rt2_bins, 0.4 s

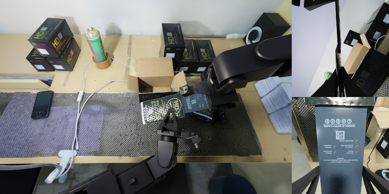R 421 -206 250, 13 -25 -96, 99 6 12, 73. L 404 -84 171, 96 -16 23, 14 -43 -89, 5. Base. Camera 218 26 624, 48 -3 -88, -3 -100 2

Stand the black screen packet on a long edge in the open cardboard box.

0 125 138 121 127 128 127 173 128 128 127 128 128 128 255 128 128 128
